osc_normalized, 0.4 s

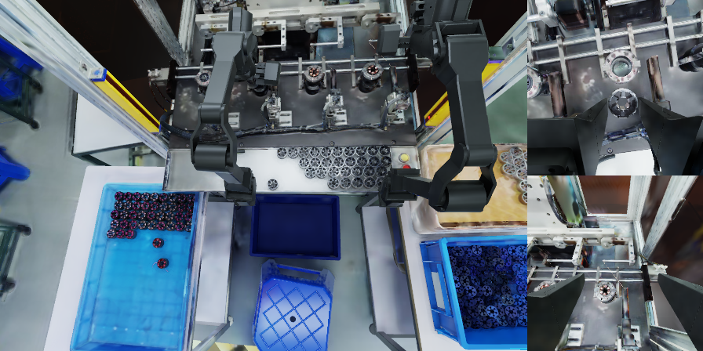R 349 -219 416, 76 2 -64, 2 -100 -1, 86. L 329 194 294, 33 -3 -94, -14 -99 -2, 31. Camera -187 64 1022, 28 11 -95, 3 -99 -11

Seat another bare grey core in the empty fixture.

[0.000, 0.000, 0.000, 0.000, 0.000, 0.000, -1.00, 0.128, -0.037, -0.100, -0.018, 0.046, 0.062, 1.00]
